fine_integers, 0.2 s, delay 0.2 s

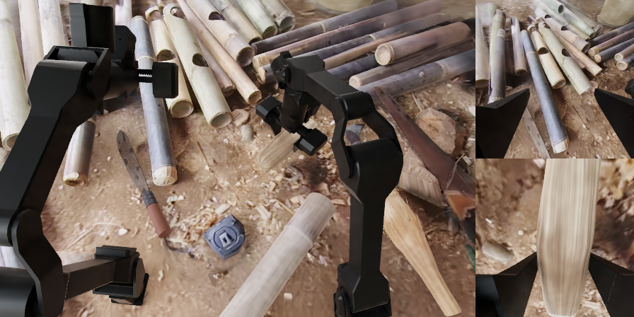R 388 -88 57, 2 1 -100, -66 -75 -2, 56. L 348 230 286, 76 -1 -64, 0 -100 2, 86. Camera -112 -13 726, 54 6 -84, 10 -100 0
38785,-8791,5663,-29292,10948,-262,5571,34800,22996,28636,28377,173,13189,8593

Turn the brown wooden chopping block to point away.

39478,-10260,5170,-30707,6266,-305,1498,34798,22996,28639,28377,168,13191,8600
